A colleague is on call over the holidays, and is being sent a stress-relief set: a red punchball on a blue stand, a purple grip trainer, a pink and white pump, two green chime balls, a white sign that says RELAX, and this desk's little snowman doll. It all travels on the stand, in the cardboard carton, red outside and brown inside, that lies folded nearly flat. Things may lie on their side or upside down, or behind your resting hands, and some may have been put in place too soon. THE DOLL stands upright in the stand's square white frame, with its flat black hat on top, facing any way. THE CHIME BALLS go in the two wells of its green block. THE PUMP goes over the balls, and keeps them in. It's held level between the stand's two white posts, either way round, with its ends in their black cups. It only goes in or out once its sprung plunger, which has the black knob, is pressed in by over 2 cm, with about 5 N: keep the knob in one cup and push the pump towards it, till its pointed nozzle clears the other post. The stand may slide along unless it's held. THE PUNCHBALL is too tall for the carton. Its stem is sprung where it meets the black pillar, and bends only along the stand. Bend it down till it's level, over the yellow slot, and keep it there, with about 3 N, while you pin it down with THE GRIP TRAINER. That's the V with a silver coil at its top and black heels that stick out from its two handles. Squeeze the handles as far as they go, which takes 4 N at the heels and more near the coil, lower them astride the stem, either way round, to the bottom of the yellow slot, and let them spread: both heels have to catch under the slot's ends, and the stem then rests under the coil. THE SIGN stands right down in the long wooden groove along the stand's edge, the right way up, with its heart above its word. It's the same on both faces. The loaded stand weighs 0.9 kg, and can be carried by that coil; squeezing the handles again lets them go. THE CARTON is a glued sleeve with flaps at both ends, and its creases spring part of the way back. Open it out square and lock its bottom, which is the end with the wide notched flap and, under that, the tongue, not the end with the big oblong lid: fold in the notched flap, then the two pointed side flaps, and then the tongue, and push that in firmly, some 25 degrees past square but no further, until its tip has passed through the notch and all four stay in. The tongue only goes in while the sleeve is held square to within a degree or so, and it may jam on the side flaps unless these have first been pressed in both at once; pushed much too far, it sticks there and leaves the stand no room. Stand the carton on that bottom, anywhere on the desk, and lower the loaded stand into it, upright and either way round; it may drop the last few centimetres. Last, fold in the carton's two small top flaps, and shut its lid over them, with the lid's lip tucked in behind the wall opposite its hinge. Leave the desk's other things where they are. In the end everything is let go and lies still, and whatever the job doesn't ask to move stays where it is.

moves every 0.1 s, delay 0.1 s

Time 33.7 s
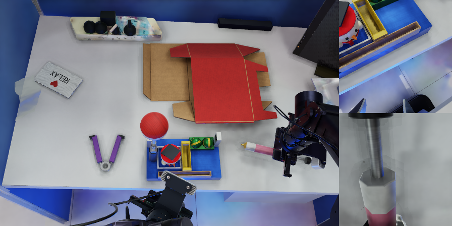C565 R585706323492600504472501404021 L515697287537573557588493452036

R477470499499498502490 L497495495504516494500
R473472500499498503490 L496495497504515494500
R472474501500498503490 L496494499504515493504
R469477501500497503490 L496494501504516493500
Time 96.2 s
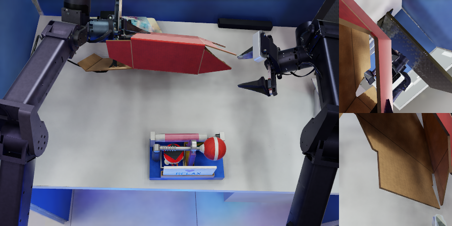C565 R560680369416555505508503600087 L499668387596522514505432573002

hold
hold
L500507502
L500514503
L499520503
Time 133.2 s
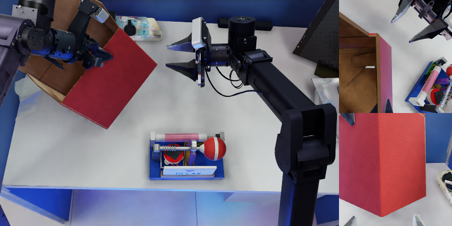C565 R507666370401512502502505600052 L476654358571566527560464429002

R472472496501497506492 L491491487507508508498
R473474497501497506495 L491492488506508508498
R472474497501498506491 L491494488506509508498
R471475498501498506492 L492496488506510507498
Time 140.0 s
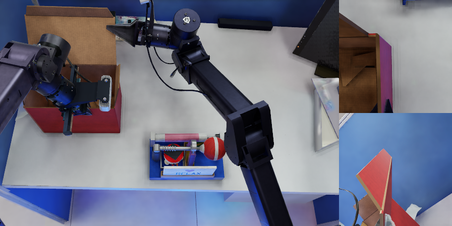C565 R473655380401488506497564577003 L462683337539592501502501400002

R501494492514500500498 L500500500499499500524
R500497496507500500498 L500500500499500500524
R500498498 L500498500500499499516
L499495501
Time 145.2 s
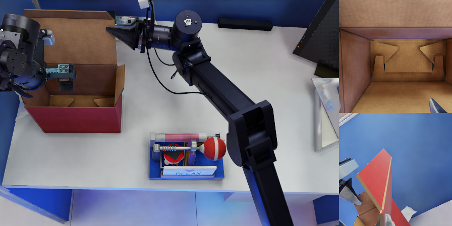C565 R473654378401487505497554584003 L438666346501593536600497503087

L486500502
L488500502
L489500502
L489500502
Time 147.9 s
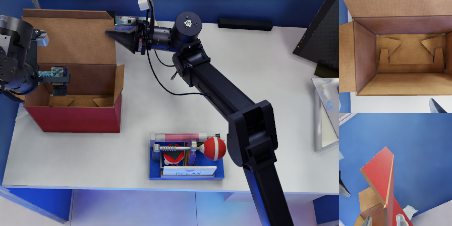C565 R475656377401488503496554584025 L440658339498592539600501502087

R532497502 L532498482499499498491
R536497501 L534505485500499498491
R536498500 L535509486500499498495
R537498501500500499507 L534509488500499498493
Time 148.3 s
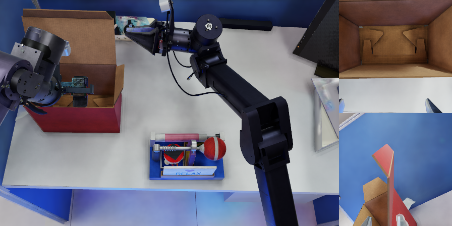C565 R489655378401487504496554584025 L453658333499592539600500502079

R537497500500500499507 L535508489501499498493
R538497500 L535509489
R524498500 L523507493
R524499500500500500505 L522508493499498499493
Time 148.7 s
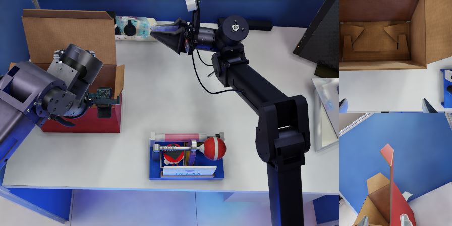C565 R503654379401488505497553585031 L465660330500591541600499501072

R530499501500500500505 L528510491500499500493
R536499500 L536511488
R526499502 L523508491
R511499501 L522507492500498499493
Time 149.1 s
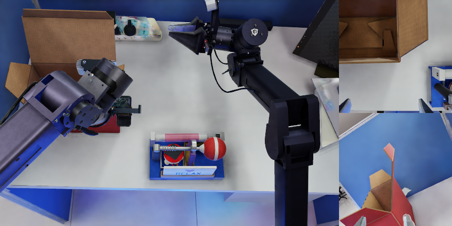C565 R515654380401487505497552585036 L475664327500591541600500501066

L529508491501498499493
R496501498 L536510488
L536510488500499499492
L535509489500499499493
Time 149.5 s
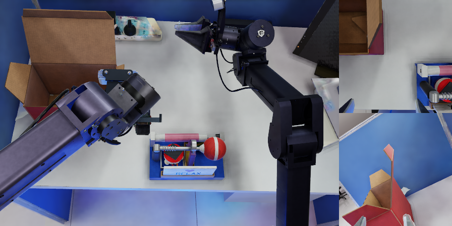C565 R514654379401488504497553585036 L486666324499590543600500502056

L534509488
L534510488500499499492
L534510487500499500492
L533510487
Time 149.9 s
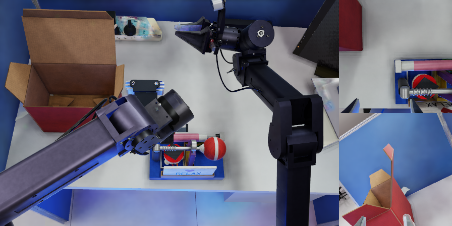C565 R514654379401488504497553585036 L499669321500590544600499502048

L532510487500499500493
L532510487500499501493
L530509488
L518507490500499501500
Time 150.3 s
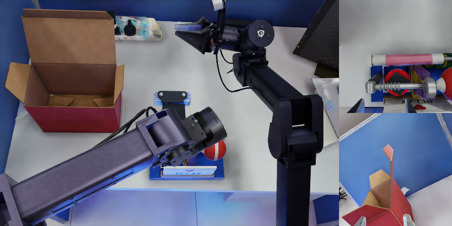C565 R514654379401487504497553585036 L514673316500589545600499502039

L513505492500499501493
L513504493500499501493
L514506492
L511506492
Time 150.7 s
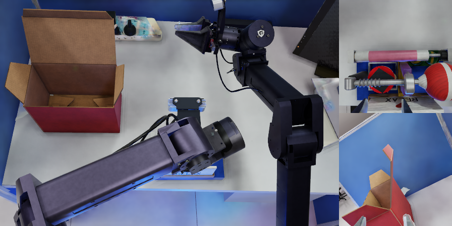C565 R514654379401487504497553585036 L519674315500589546600499502033

L508504493
L506504494
L506504494
L505504494
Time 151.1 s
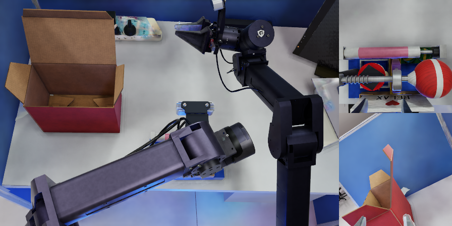C565 R514654379401487504497553585036 L524676314500589546600499503033

L505503494
L505503495
L502503496
L499503496
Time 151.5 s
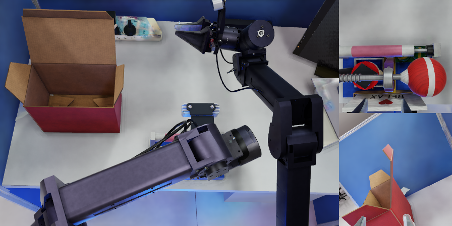C565 R514654379401487504497553585036 L526676313500589546600499502033

L498502496
L498502496
L499502496
L499501496
L499501497
hold
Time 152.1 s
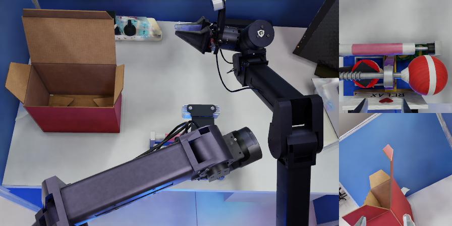C565 R514654379401487504497553585036 L526676312499589546600500503033

hold
hold
L500512506501500500500
L502523513
L503522515
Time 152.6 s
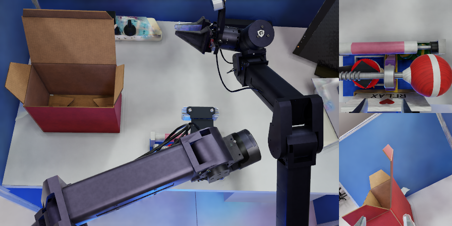C565 R514654379401487504497553585036 L525682313498589545600501503033

L503515515
L503512510
L503510507
L502506504
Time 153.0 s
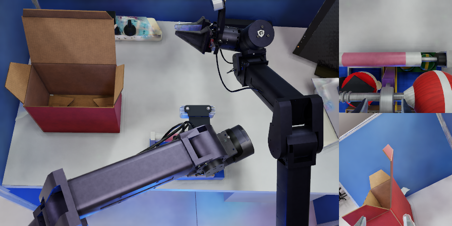C565 R514654379401487504497553585036 L526686317498589546600500504033

L502502503
L501500502500500499468
L501500501500500499468
L502500501500500499483
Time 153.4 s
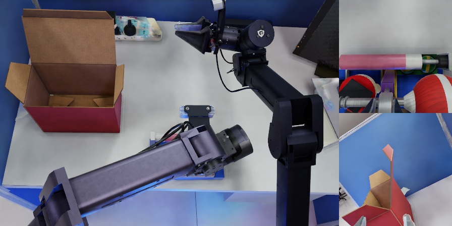C565 R514654379401487504497553585036 L526688318498589546600500503015

L501500501500500499489
L501500501500500499489
L501500500500500499489
L501491500
L501483500
L492473500
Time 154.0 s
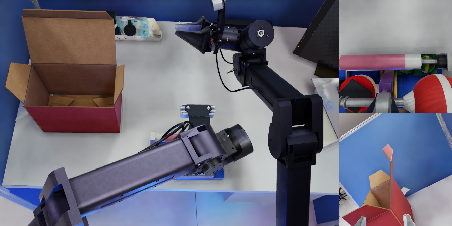C565 R514654379401487504497553585036 L526687318498589545600500503012

L484464499
L471455501503500500490
L462447505506499499490
L458447507507499498490
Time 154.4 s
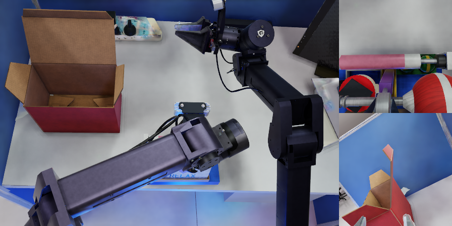C565 R514654379401487504497553585036 L518678315498591541600500503012

L457452507507499499490
L457456505506500500490
L458457504506500500490
L460461504506500499490
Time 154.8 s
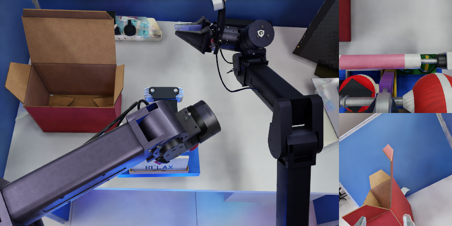C565 R514654379401487504497553585036 L503665316498591542600500504012

L462465504505501499490
L470471504505501499490
L470473504505501499490
L468474503505500499490
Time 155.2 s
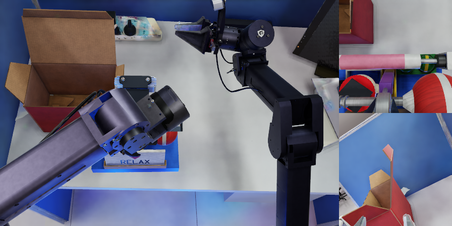C565 R514654379401487504497553585036 L492658316498591542600500503012

L470475503505500499490
L467475504506500500490
L465475505506500500490
L469477504505501500490
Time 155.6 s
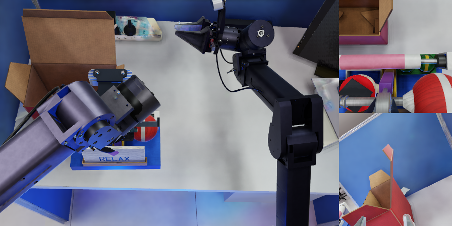C565 R514654379401487504497553585036 L479651316499591542600500504012

L468477504505501500490
L466477504505500499490
L470477502505501499490
L469477504506501500490
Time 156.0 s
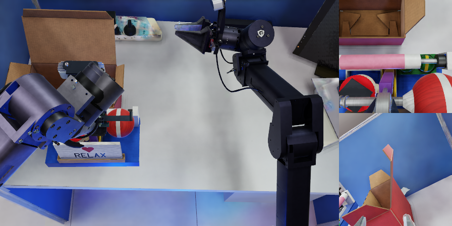C565 R514654379401487504497553585036 L468647316499591542600499503012

L467477505506501500490
L471477505506501499490
L476478517506500500490
L481481530506501499490
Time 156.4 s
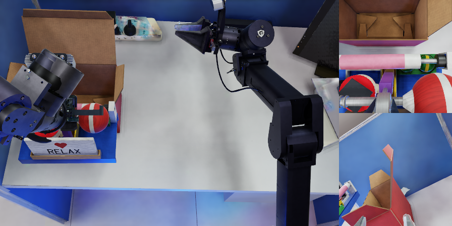C565 R514654379401487504497553585036 L456642317498591542600500503012

L490486526506501499490
L496488530506501500490
L500489536506501499490
L501490531506501498490
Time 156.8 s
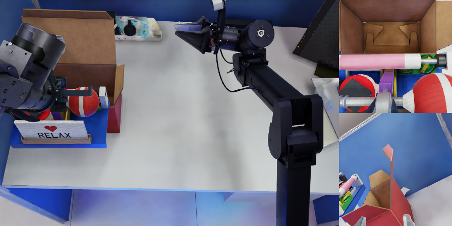C565 R514654379401487504497553585036 L453641328499591541600500503012

L499489533507501499490
L500487533507501499490
L501489530507500499490
L500491526506500499490
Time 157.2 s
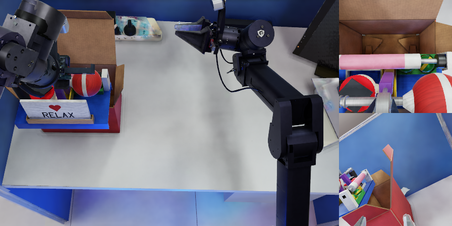C565 R514654379401487504497553585036 L452642339499591542600500503012

L499490523506500499490
L500490521506501499490
L500489515506501499490
L500488512506500499490
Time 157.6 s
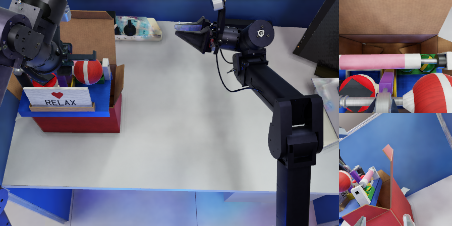C565 R514654379401487504497553585036 L452644345499591541600500503012

L500488512506500499490
L499489513506500499490
L499490512506500499490
L499489511507500499490
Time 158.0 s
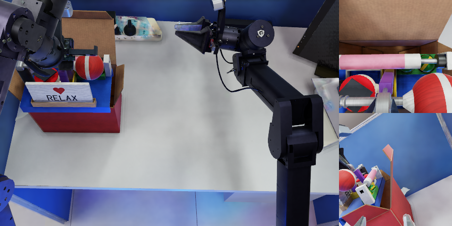C565 R514654379401487504497553585036 L452644348499591541600500503012

L499488512507500499490
L501487512507500499490
L501488510507500499490
L500487505506501499490
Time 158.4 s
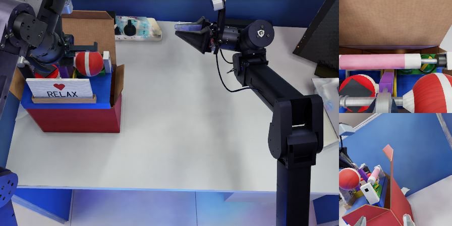C565 R514654379401487504497553585036 L452645350499591541600500503012

L500486504506501499490
L500486504506500499490
L500487504507500499490
L500490504505500500490
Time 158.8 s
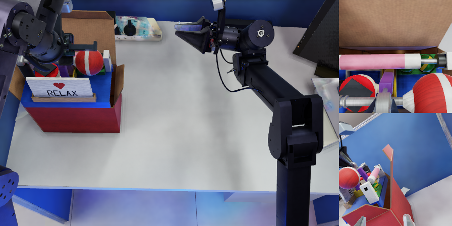C565 R514654379401487504497553585036 L452644351499591542600499503012

L499491503504500500490
L499494502503500500490
hold
hold
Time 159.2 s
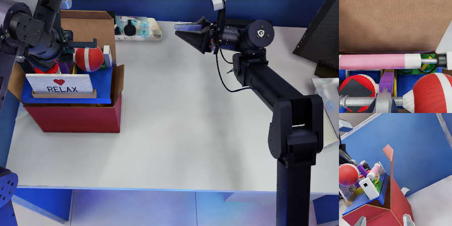C565 R514654379401487504497553585036 L452643352500589545600499502012

L499497500
L499498500
hold
hold
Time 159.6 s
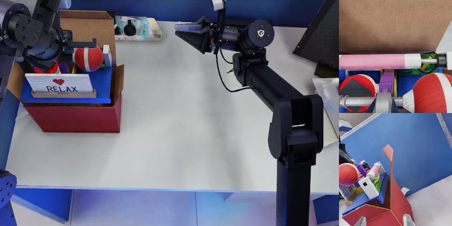C565 R514654379401487504497553585036 L452642351500589546600499502012

hold
L500506501
L500512501501500501490
L500514501
L501513502503501501490
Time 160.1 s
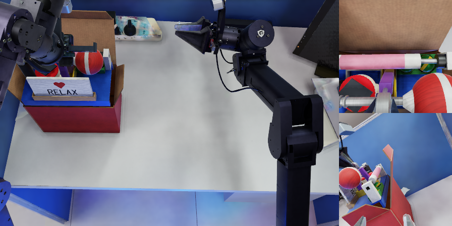C565 R514654379401487504497553585036 L451645351499589545600500502012

L502520503503501500490
L502531503
L502542503
L503552498495501501490
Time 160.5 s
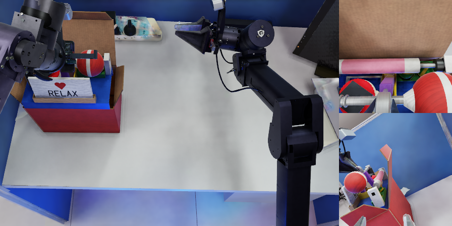C565 R514654379401487504497553585036 L451652353499584554600500502012

L503544495493501501490
L503551490489502501490
L503549492492501500490
L502535497496501499490
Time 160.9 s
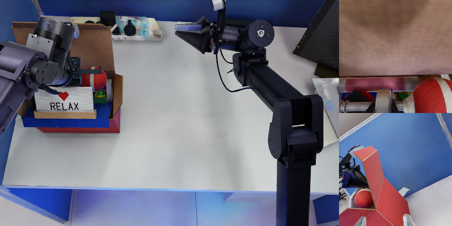C565 R514654379401487504497553585036 L451665352498585552600501502012

L502537497495501500490
L502546491491501500490
L503552486488502501490
L503549481485502501490
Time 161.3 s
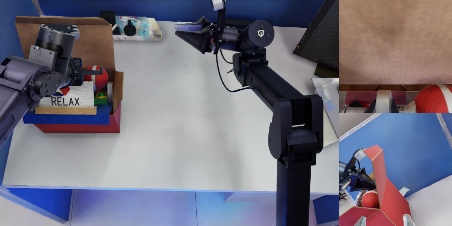C565 R514654379401487504497553585036 L451667358498579562600500503012

L503551476482503501490
L503555474481503501490
L503559473479503501490
L504560472478503501490
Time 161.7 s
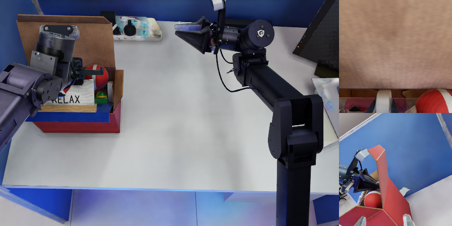C565 R514654379401487504497553585036 L450668359498575566600500504012

L504561472478503500490
L503562472477503500490
L503564472477503500490
L505566472477503500490
